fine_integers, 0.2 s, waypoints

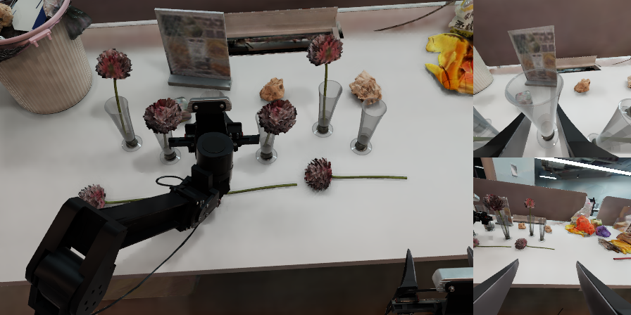R 247 -300 156, 100 0 -7, 1 -100 8, 88. L 558 62 116, 98 4 -20, 4 -100 -3, 36. Camera -7 -16 849, 53 4 -84, 1 -100 -4
24662,-30012,15565,22556,882,21114,8780,55764,6231,11640,-24013,-147,-19498,3594

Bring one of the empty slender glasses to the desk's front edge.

24661,-30012,15577,22553,881,21117,8780,53630,6401,14233,-23561,-1205,-19373,2512
